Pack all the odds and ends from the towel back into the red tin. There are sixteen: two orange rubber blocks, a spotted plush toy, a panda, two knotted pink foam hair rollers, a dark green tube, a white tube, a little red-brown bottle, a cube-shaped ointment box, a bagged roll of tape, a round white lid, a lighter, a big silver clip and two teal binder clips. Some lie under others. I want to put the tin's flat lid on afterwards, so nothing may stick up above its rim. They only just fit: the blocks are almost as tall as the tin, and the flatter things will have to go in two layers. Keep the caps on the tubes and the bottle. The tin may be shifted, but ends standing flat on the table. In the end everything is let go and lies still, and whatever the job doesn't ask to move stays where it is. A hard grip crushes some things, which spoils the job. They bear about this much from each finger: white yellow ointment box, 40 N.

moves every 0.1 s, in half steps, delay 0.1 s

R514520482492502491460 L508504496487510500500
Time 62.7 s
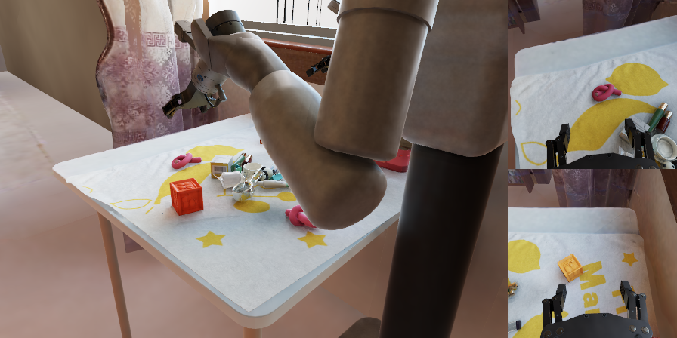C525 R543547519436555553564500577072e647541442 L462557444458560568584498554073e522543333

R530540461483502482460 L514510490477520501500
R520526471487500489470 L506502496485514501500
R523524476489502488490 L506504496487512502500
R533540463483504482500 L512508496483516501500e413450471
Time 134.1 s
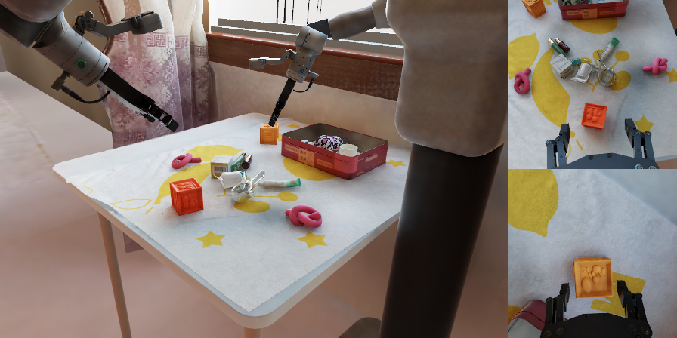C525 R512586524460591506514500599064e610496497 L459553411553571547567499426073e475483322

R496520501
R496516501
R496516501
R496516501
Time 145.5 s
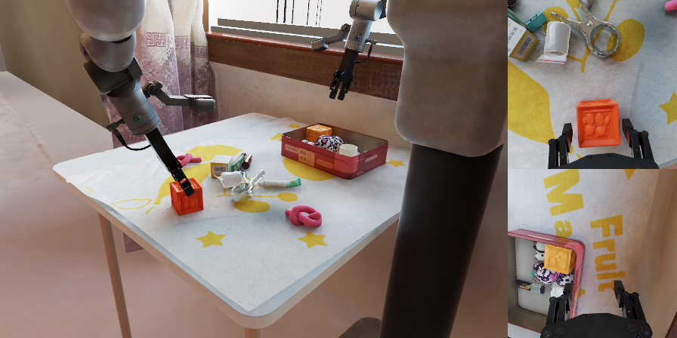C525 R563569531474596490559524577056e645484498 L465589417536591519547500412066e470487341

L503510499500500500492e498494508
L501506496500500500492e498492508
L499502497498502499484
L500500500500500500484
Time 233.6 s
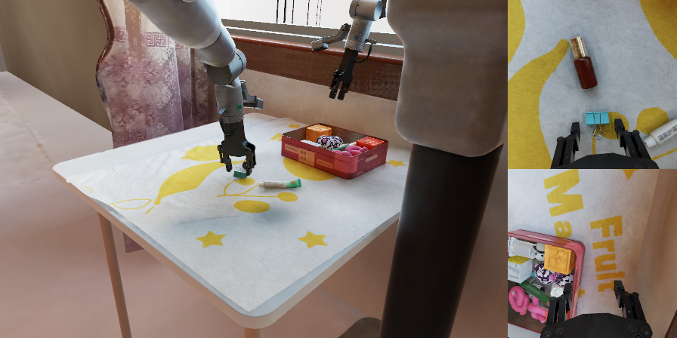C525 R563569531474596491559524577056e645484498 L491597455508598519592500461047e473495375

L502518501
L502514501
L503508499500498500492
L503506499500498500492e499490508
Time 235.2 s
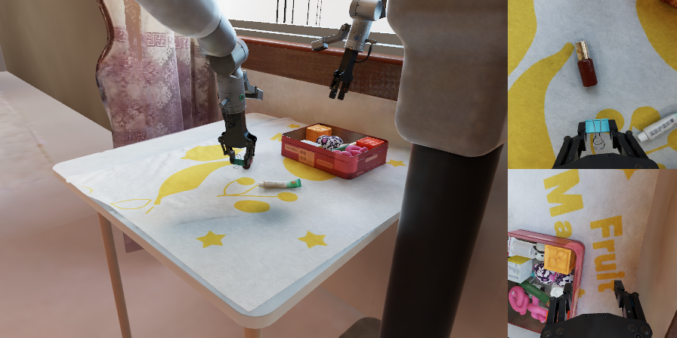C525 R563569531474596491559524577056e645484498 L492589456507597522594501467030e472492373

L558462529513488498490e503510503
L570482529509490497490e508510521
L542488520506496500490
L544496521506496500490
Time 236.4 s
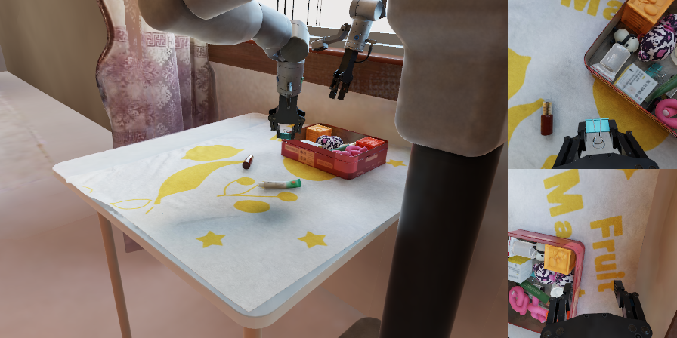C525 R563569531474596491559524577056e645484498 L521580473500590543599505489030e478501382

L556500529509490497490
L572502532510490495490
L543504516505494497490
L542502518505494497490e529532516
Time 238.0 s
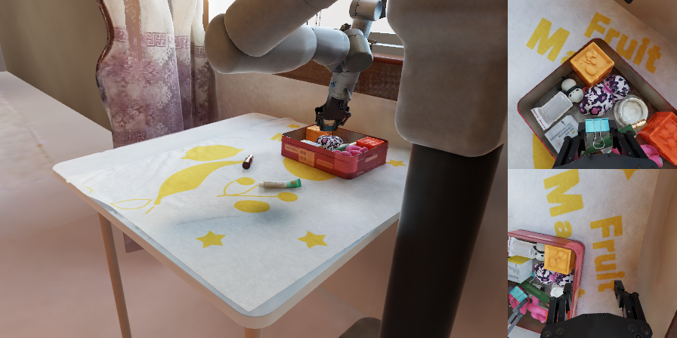C525 R563569531474596491559524577056e645484498 L550580488496581558600500507030e496516396

L515502507503498499490
L510500503
L505502497
hold
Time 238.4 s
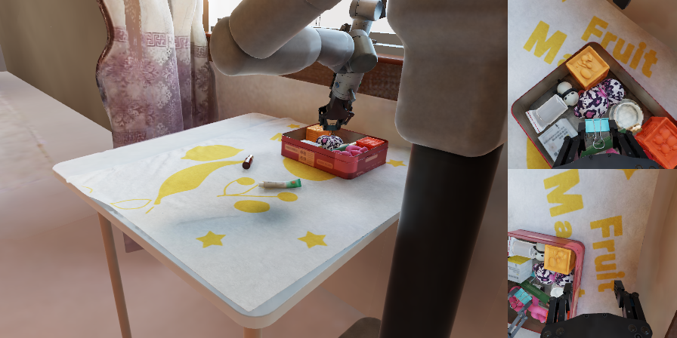C525 R563569531474596491559524577056e645484498 L552579490496581559600499508030e498516397

hold
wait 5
L506506500
L514512502
L510526501
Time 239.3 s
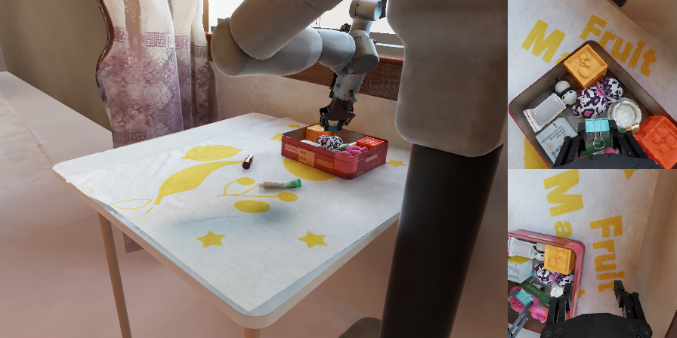C525 R563569531474596491559524577056e645484498 L553580489496581559600499508030e498517397

L502532501
L498530499
L497524501
L500520500
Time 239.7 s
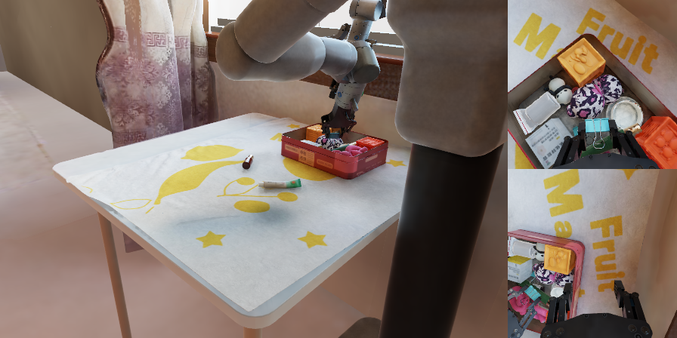C525 R563569531474596491559524577056e645484498 L554586489496581559600499508030e500519398

L500518500
L499512502
L497510501
L497512501
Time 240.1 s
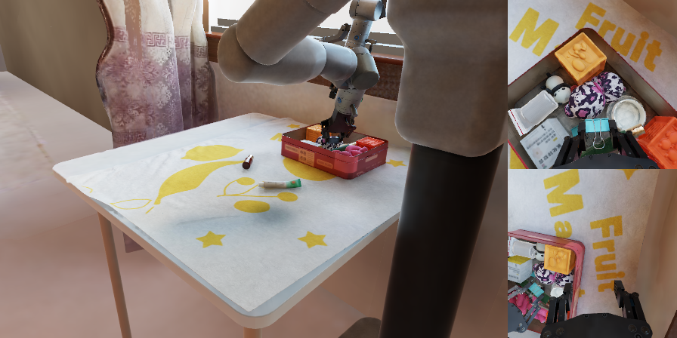C525 R563569531474596491559524577056e645484498 L554589489496581559600499508030e501520397

L500514500
L500510500499500502514e508512494
L499506502500500500507e506512494
hold
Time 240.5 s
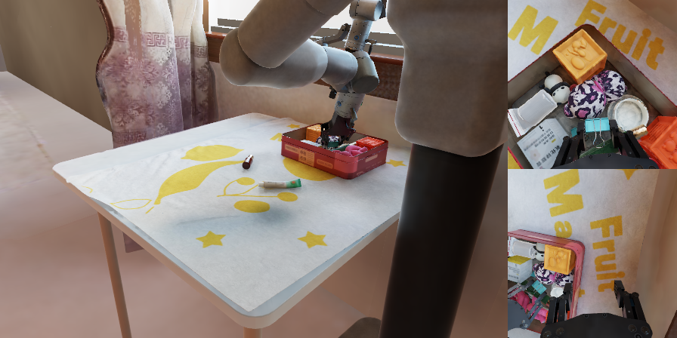C525 R563569531474596491559524577056e645484498 L554591489496581559600500508035e502521397

hold
L496500501
L496500501
hold
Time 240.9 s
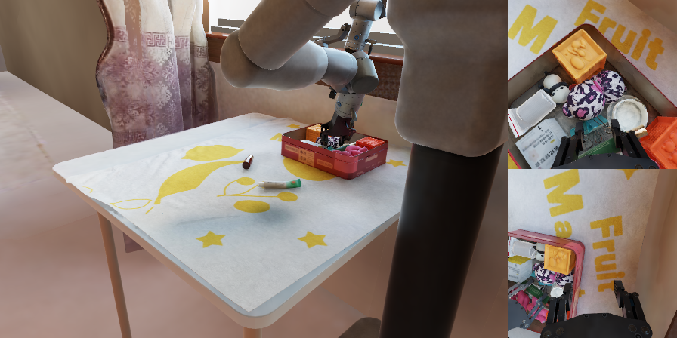C525 R563569531474596491559524577056e645484498 L554591489496581559600499508037e502521396

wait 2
L500478500
L500456500
L477450494497504501500
L451458484495508503500
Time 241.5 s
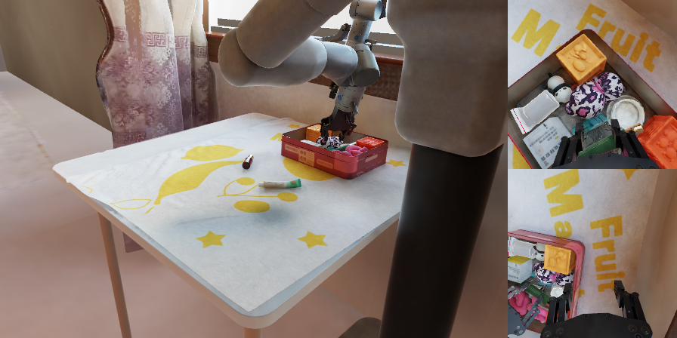C525 R563569531474596491559524577056e645484498 L554586489496581558600499507037e500520396

L444466486495506503500
L444478484496508501500
L439490480496508501500
L428496474494506500500e459486457
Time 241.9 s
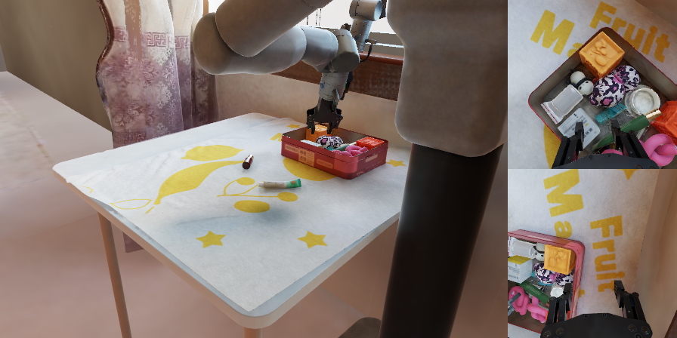C525 R563569531474596491559524577056e645484498 L541581484499584554600501501037e491515391

L459496484e478496472
L458498486497504501500
L451500477496508501500
L426498476493506502500
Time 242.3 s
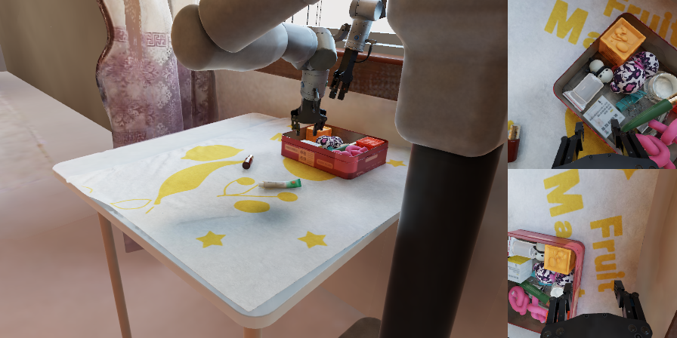C525 R563569531474596491559524577056e645484498 L533581481501586552600500497037e485512385

L456498486496504501500
L456498488497504501500
L444500478496508501500
L426498476493508502500
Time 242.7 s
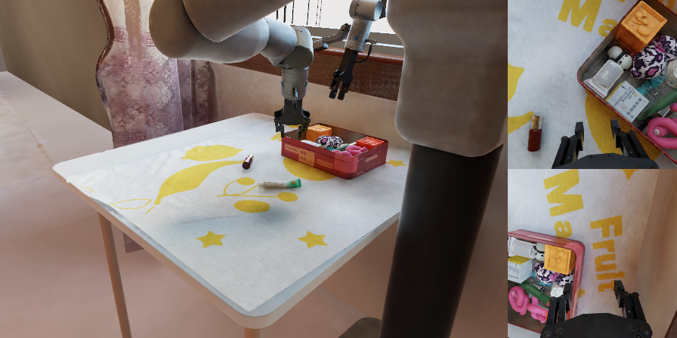C525 R563569531474596491559524577056e645484498 L522581477503587548600500493037e480508379

L456498486e486488479
L452500486497504501500e489490477
L446504478496506499500
L430504477493504502500
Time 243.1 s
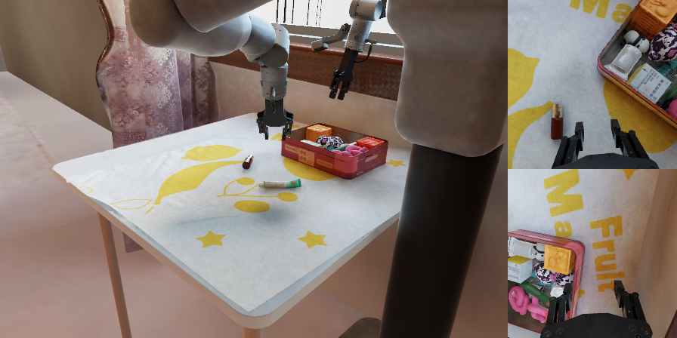C525 R563569531474596491559524577056e645484498 L512581473506589545599500487037e476504374

L454502485
L461506489497504501500
L466512487
L464510488497502501500
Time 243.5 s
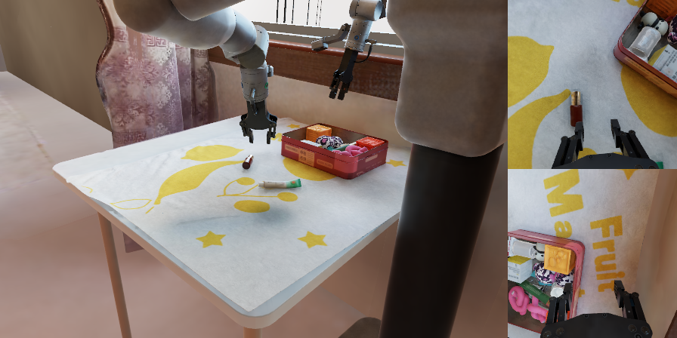C525 R563569531474596491559524577056e645484498 L503582469507590542599500484037e473500370

L475508492e494480500
L478506495497502501500e493480502
L481506494
L482504496
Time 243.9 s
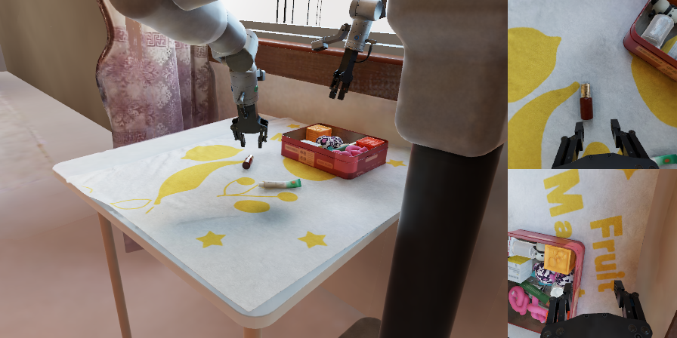C525 R563569531474596491559524577056e645484498 L498584467508591541598500482037e472497369

L484504497498502499500
L484504497
L482504496
L490502497
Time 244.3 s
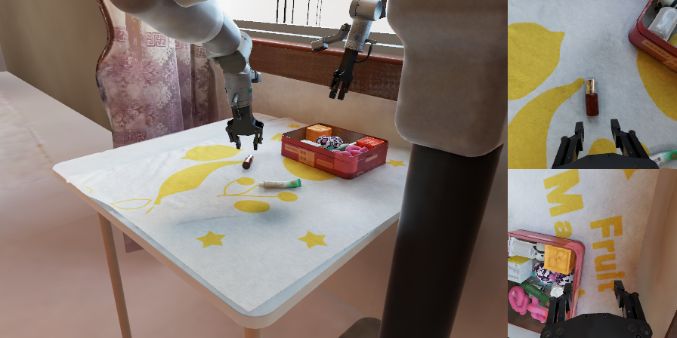C525 R563569531474596491559524577056e645484498 L495585466508591540598499481037e472496369

L496500501
hold
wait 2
L500520513
L502540520
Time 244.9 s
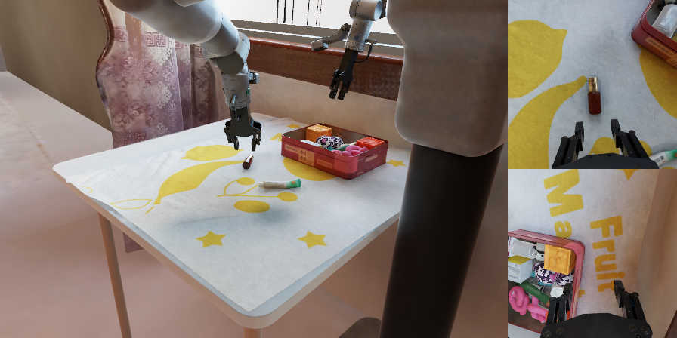C525 R563569531474596491559524577056e645484498 L494586467508591540598500481037e472497369

L506546515
L504532508
L504524508
L504524508
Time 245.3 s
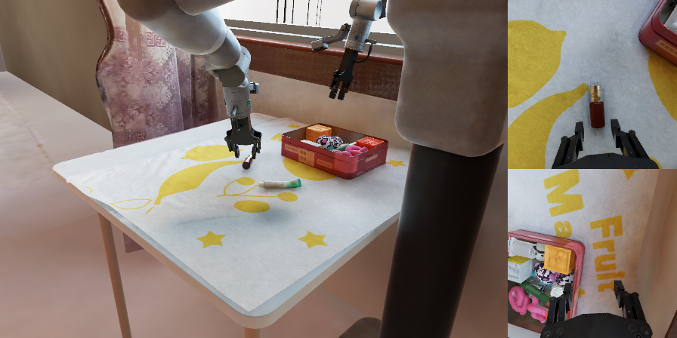C525 R563569531474596491559524577056e645484498 L494593470508591540598500481037e474499373

L504524506
L503520505
L503516505
L503514505
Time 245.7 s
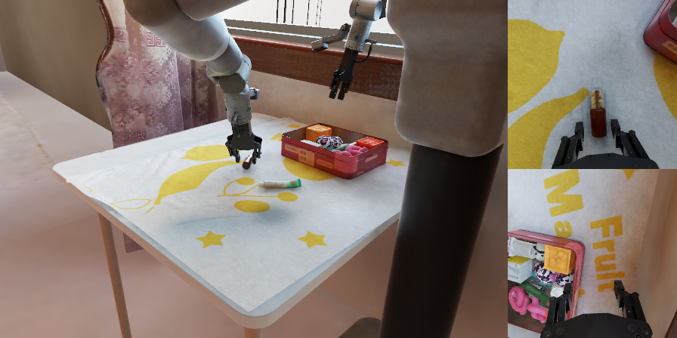C525 R563569531474596491559524577056e645484498 L495597471508591540598500481037e475501375

L505514504
L505514504
L504510501498502499492
L502506501498502499492
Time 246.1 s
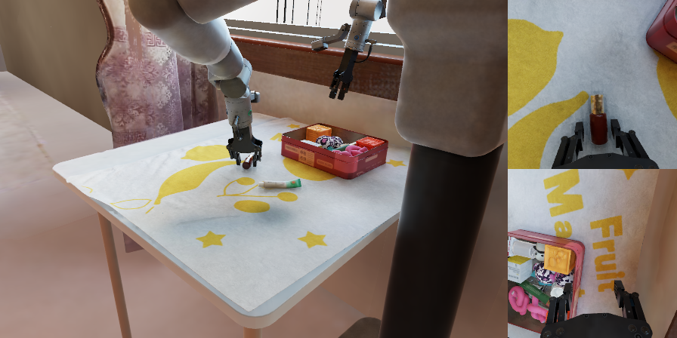C525 R563569531474596491559524577056e645484498 L495599472508591540598500481036e476502377

L500502500500500500484
L500500500500500500484
L500500500500500500484
L502500501500500500486
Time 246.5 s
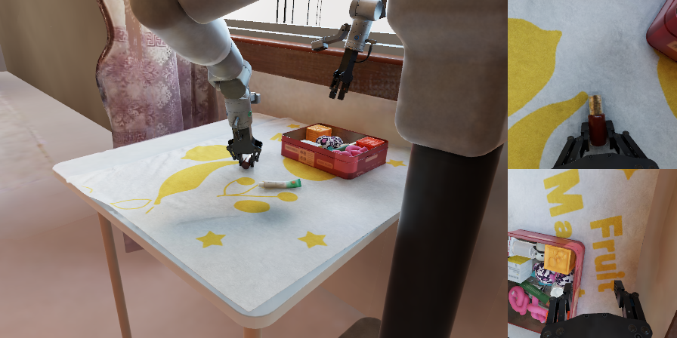C525 R563569531474596491559524577056e645484498 L495599472508592539598499481022e476502377

L500500500500500500492
L500476500500502500492
L502452501500502500492
L516424508503506499490
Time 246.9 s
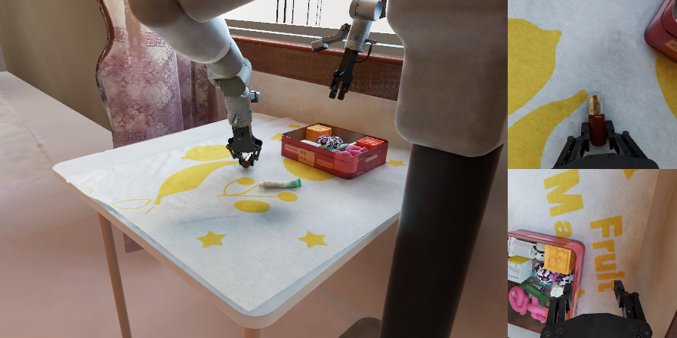C525 R563569531474596491559524577056e645484498 L495597472508592539598499480022e476501377

L530410512503512499490
L548434520504512499490
L561464524504510499490
L575484520501510498490
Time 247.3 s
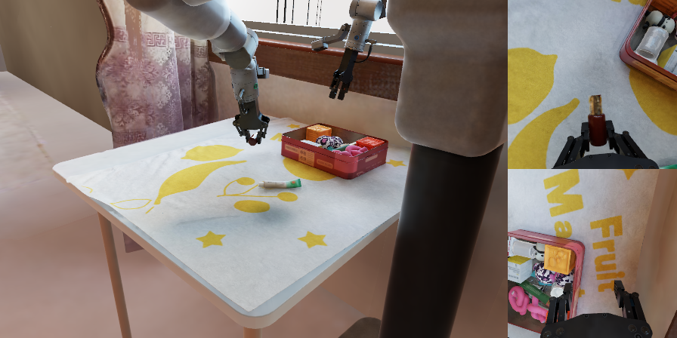C525 R563569531474596491559524577056e645484498 L502583475511591540596500474022e474496377

L575492520501510498490
L577498521501510498490
L575500520501510498490
L575500522503508499490
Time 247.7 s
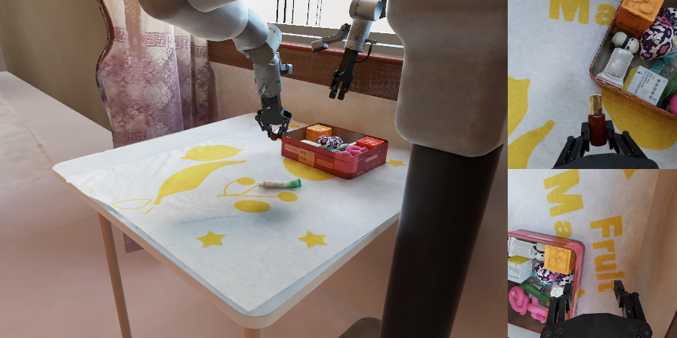C525 R563569531474596491559524577056e645484498 L516582479514591540594499467022e478498384

L571500521503508499490
L575500520501510498490
L573500522501508498490
L573500522501508498490
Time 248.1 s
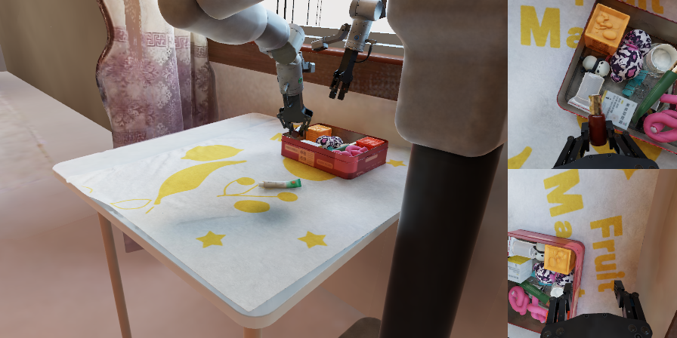C525 R563569531474596491559524577056e645484498 L531582484517590540592500461022e483501391

L572502519501508498490
L573500520503508499490e531498540
L573500520503508499490e533496540
L563500521502510501490
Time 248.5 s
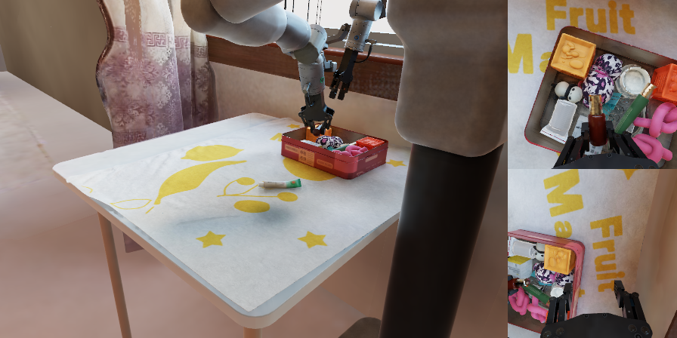C525 R563569531474596491559524577056e645484498 L546582488520589540590499456022e489502399

L540500513
L532500511500504500490
L532500511500504500490
L535500509
